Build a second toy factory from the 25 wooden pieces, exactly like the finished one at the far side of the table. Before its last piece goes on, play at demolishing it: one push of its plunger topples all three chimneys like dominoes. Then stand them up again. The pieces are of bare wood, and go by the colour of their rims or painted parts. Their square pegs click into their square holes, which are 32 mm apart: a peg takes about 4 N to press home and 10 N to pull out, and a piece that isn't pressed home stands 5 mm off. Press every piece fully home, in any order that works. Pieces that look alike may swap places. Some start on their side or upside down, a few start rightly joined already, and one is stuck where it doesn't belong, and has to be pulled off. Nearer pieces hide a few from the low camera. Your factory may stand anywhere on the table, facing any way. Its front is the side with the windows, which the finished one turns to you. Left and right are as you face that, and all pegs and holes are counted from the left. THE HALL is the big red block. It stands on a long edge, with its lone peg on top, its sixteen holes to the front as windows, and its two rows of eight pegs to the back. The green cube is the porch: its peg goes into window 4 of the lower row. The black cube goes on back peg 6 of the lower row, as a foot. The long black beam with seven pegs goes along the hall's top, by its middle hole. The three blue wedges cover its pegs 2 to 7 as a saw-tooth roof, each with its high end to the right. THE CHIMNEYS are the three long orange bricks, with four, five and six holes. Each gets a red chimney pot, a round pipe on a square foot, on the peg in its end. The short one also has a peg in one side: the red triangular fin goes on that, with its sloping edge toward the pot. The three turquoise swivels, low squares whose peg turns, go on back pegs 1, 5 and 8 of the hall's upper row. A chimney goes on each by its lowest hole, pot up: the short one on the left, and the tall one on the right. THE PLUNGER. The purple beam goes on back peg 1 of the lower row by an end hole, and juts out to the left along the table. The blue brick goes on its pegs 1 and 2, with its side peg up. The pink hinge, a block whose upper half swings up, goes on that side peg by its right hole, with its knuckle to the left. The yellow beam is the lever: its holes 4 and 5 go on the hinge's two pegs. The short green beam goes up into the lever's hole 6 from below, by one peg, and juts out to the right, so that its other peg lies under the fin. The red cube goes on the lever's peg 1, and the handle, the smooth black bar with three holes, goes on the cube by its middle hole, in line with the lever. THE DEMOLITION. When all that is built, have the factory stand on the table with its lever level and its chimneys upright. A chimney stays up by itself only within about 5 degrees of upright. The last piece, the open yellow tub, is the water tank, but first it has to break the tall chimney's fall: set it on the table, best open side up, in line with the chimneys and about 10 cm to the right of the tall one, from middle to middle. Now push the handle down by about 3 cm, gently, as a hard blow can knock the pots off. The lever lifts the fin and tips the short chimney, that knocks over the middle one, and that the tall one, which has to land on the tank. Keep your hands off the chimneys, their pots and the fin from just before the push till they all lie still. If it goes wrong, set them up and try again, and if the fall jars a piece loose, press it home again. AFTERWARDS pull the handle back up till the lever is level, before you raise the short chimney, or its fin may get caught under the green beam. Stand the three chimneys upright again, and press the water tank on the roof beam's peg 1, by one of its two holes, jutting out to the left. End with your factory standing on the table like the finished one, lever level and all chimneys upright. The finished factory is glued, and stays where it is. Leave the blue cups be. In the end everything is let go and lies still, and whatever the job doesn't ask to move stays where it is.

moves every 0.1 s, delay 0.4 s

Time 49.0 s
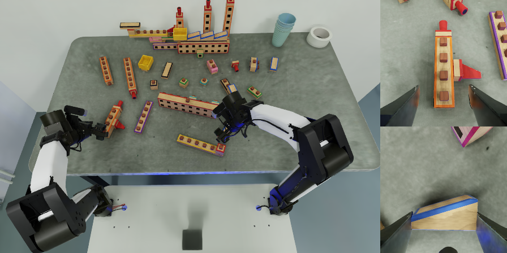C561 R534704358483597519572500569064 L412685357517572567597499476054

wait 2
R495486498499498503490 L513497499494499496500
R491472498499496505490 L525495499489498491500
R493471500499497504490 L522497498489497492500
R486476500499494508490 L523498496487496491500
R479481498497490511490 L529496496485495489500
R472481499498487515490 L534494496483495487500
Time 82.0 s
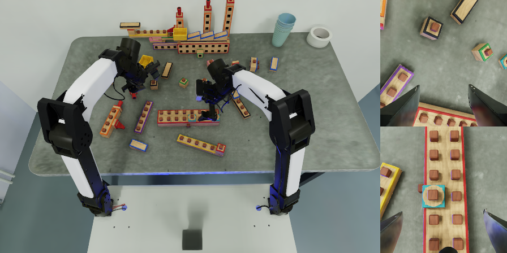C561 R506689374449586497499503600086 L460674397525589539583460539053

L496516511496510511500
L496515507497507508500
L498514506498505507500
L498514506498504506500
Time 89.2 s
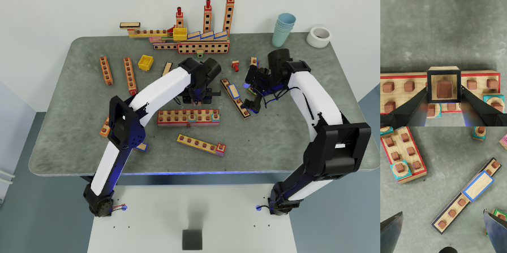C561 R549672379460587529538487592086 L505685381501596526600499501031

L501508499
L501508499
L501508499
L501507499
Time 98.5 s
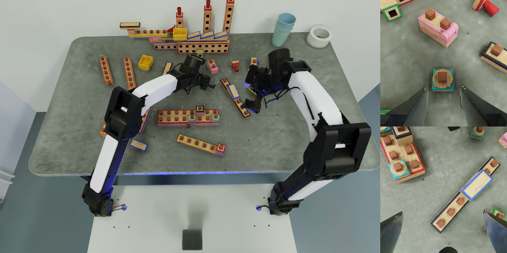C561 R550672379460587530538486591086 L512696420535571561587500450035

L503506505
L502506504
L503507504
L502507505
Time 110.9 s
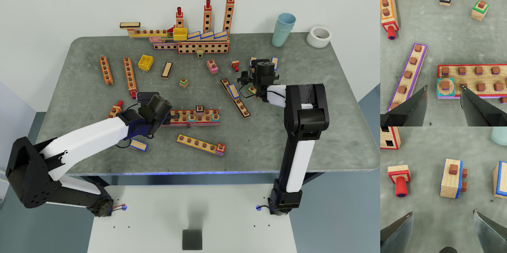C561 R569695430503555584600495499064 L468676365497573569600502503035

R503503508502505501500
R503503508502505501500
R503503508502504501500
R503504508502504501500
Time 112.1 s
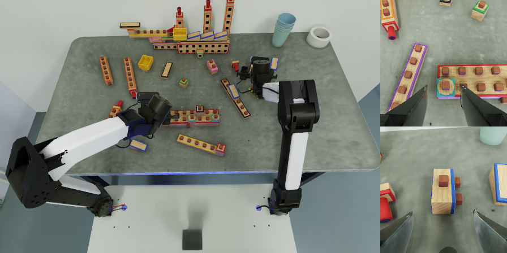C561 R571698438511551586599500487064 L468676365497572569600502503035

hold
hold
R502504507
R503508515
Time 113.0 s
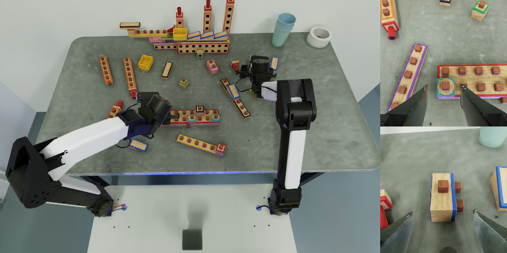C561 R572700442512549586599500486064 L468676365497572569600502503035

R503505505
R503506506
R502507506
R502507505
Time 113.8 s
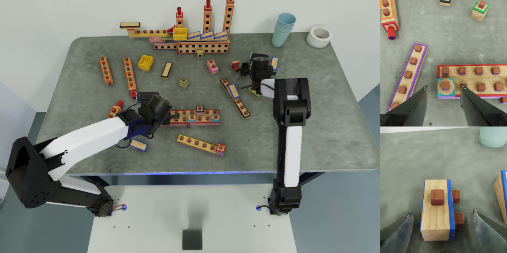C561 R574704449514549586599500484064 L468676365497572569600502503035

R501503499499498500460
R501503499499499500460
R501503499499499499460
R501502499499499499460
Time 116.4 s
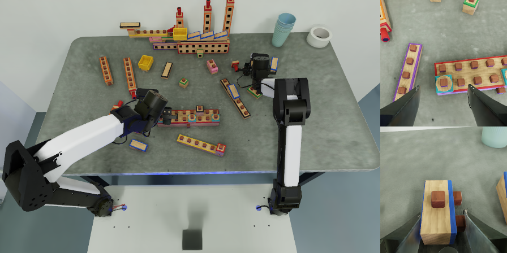C561 R575704450512549586599500486043 L468675364503576565600502493052

L501501499
hold
hold
L501498497496506501500
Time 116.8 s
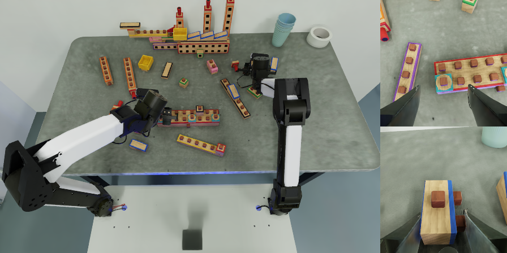C561 R575704450512549586599500486043 L469675364504577564600502491052

R500500500 L503495494493513502500
L503493492491517503500
L503494491491518503500
L503494491490519503500
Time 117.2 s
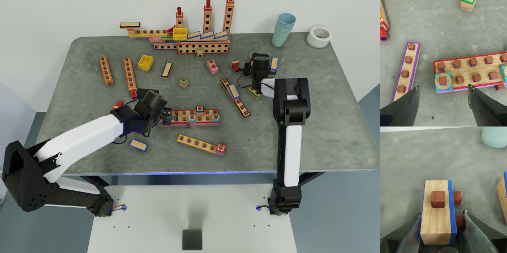C561 R575704450512549586599500486043 L469675363505577563599502490052

L503494491490519503500
L503495490490519504500
L503497489489519504500
L503496490489519503500
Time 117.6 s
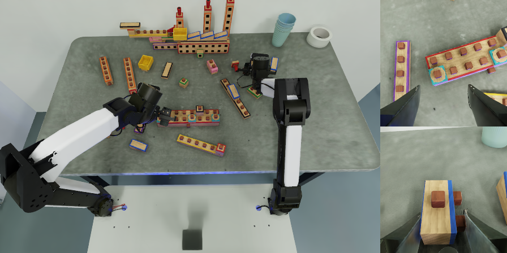C561 R575704450512549586599500486043 L470672361514584553596502471052

L502495490490519503500
L502495489490519503500
L502495489489519503500
L503496489489519503500
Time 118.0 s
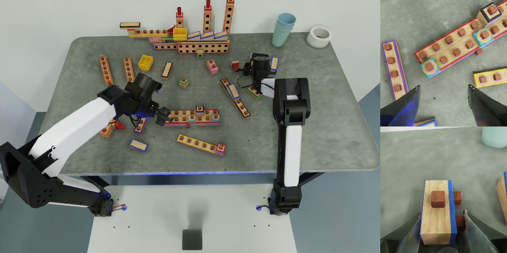C561 R575704450512549586599500486043 L471669358522590538586500450052

L502496488489519503500
L502496488489520502500
L502496488489519502500
L505505488489519502500
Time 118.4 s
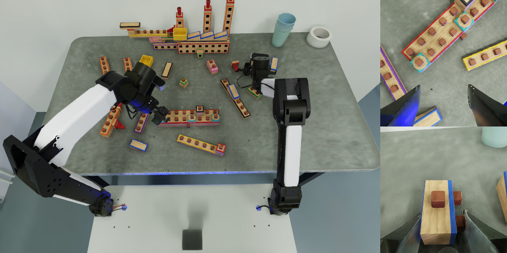C561 R575704450512549586599500486043 L472666356526594522573496432052

L507513487489519503500
L505511490492512502500
L502505494496506500500
L502500497498502499500
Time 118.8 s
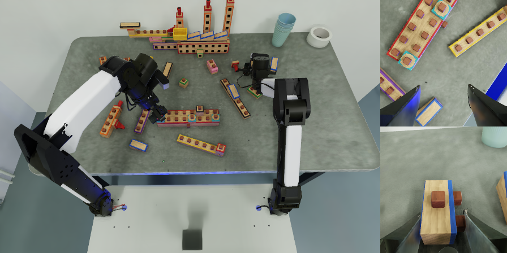C561 R575704450512549586599500486043 L472664354526596506558489419052

L502500498
R497485498501498499490 L501501498
R495470495502497498490 L501502497
R494468496503497498490 L501501498
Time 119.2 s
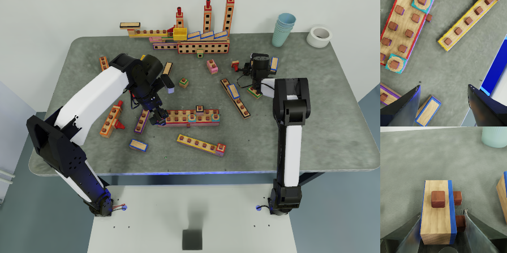C561 R575704450512549586599500486043 L474667351524597495545484412052

R487461495509493496490
R480460490511489494490
R478461491512488494490
R477459491515487493490
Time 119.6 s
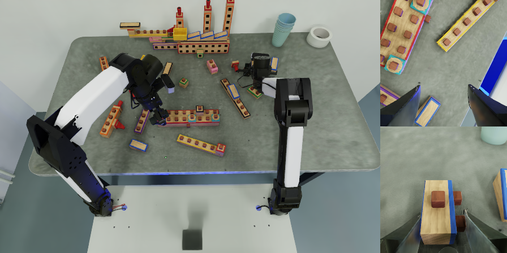C561 R575702447512552584599499487043 L474667351525597494544483412052

R475460486516486492490
R478465490514489493490
R477463490514488493490
R475464485515486492490
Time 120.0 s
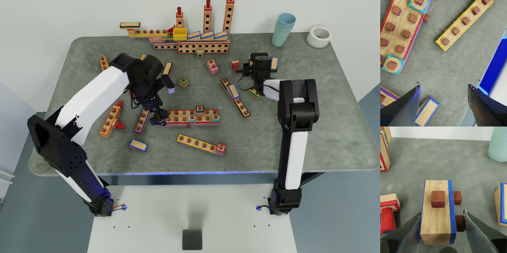C561 R570695442506548587600494496043 L474667351525597493544482412052

R479467489513488494490
R477467488515488493490
R475467483516486492490
R478471488513489494490
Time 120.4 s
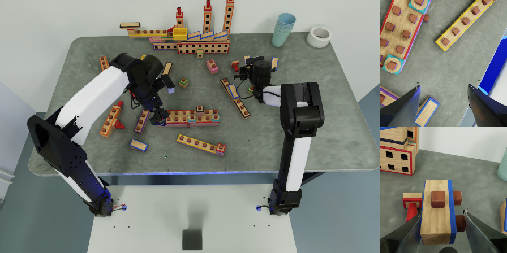C561 R563688435496538592598485511043 L475667351525597493544482412052

R477470487514488494490
R474472481515486492490
R468473476517482491490
R467472476519482491490
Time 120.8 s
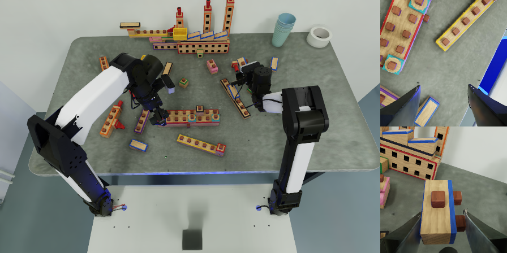C561 R555683428484530594594475524043 L475667351525597493544482412052

R468473476519482490490
R467473475518482490490
R468474474518482490490
R468475473518482491490
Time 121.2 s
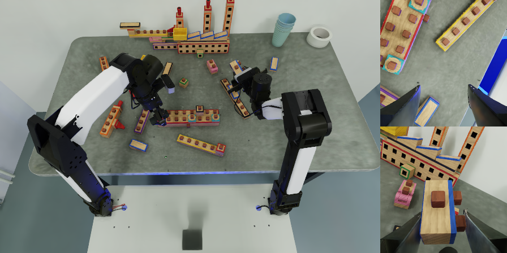C561 R548680421472523593587466535043 L475667351525597493544482412052

R468476472518483491490
R468476472518483491490
R469477472518482491490
R469478472518482491490
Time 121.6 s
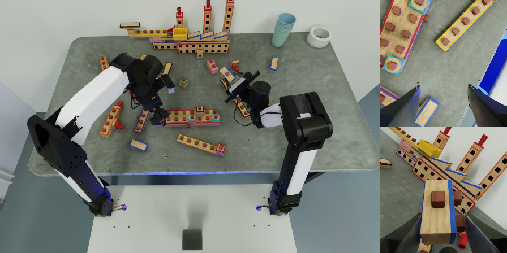C561 R536677410452513587571448548043 L475667351525597493544482412052

R469479471517482491490
R469479470517483491490
R470480470517483491490
R470482470516483491490
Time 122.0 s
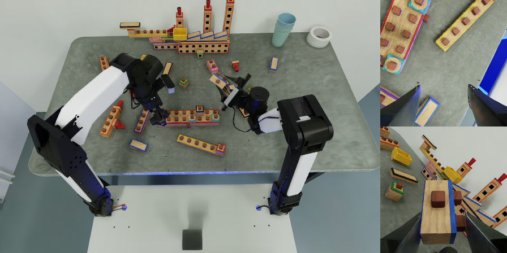C561 R526674400435507576554434552043 L475667351525597493544482412052

R470484470516483491490
R470485470516482491490
R471488470516482491490
R471489470516483491490
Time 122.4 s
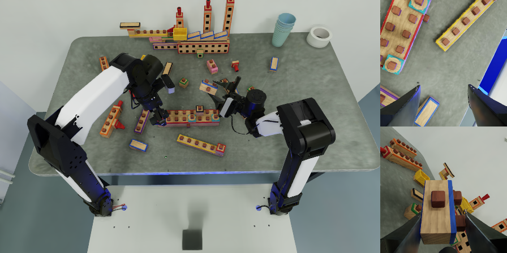C561 R516671390421505561534421551043 L475667351525597493544482412052

R471492471516483491490
R471494471516483491490
R471498471516483492490
R471499471516482492490
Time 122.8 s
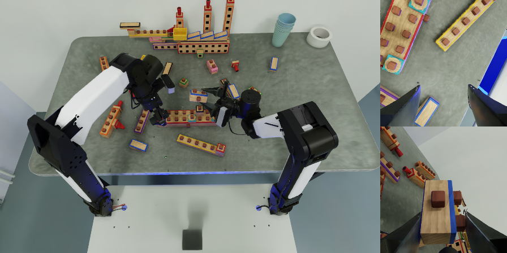C561 R506670379410508543514412545043 L475667351525597493544482412052

R473500473515483493490
R477501476513486494490
R481500481511488495490
R484499485510490497490
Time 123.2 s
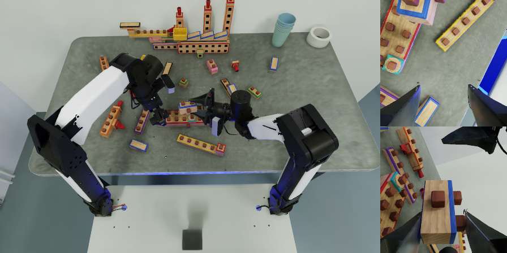C561 R496672368404514525494405532043 L475667351525597493544482412052

R487498488509492498490
R489496490507493499490
R491494492507494500490
R492494493506495501490
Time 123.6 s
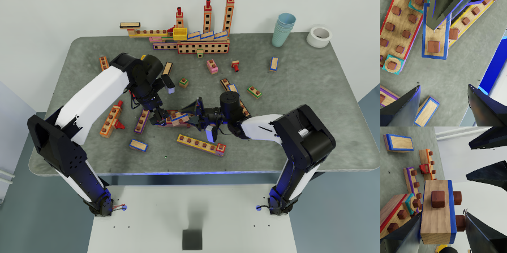C561 R488675360403522511481404520043 L475667351525597493544482412052

R492494493506495501490
R492493493506495501490
R492493493506495501490
R493492495505496502490
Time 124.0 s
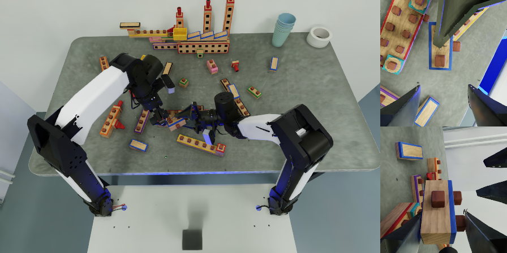C561 R485678357403525506476404514043 L475667351525597493544482412052

R495491497504497502490
R496489499503498503490
R497489499503498503490
R497489499503498503490
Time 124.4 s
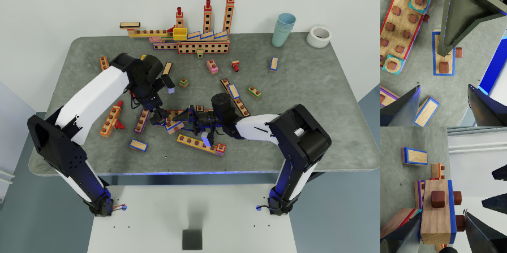C561 R484679355404527503473404510043 L475667351525597493544482412052

R497489499503498503490
R497490499503499503490
R498493499502499502490
R499496500
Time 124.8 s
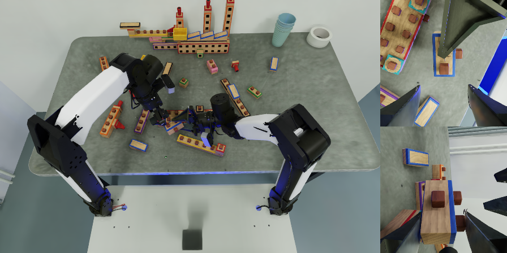C561 R483679355404528502473404509043 L475667351525597493544482412052

hold
hold
hold
hold
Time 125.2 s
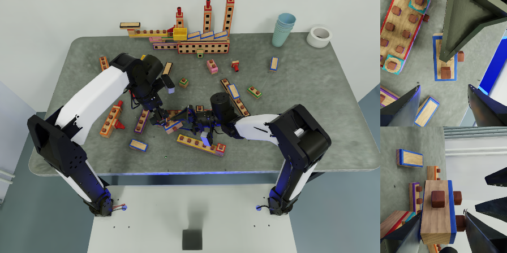C561 R483677354403525501475403506043 L475667351525597493544482412052

L502509499
L504517497
L505520497
L506515499
L505512500502498499500
L503506500
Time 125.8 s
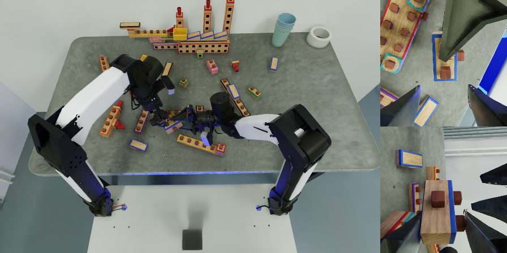C561 R482677354403525501475403506043 L474669350524597492544481412052

L502505500
L502505500
L502507500
L502507500
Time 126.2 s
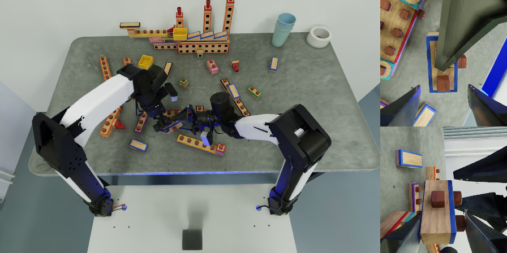C561 R482677354403525501475403506043 L476675349524597492545481412052

L501507500
L501506500
L501503501
hold
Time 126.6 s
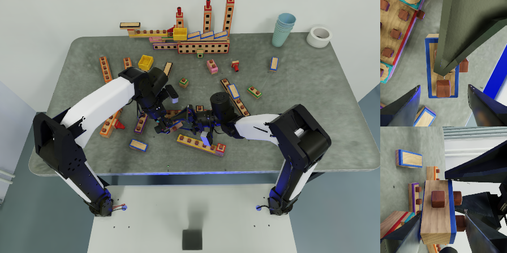C561 R482677354403525501475403506043 L477677349525597492545481413052

L500501501501499500460
L499501500501499501460
L499500500500499501462
L500500500500500500470
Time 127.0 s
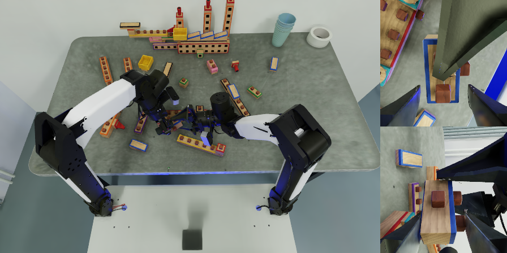C561 R482677354403525501475403506043 L477679349525597492545481413052

L499500500500500500470
L500500500500500500470
L500500500
hold
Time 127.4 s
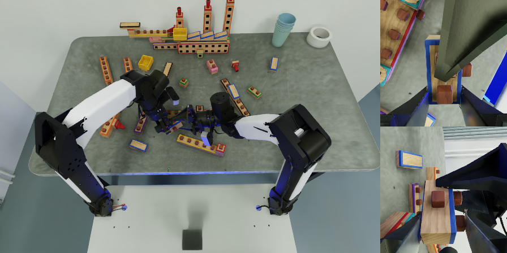C561 R482677354403525500475403507043 L477679349525597493546482413031

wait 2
R500500501501501500524 L491502503500493502490
R500500501501501500524 L482504506500486505490
R514497502500501500521 L476506508500482507490
R528495500499501499500 L475506509500481506490
R536493503498503498500 L477505509499481505490
R535493505497504497500 L478505509500482505490
R525497504497503497500 L485503506500487504490
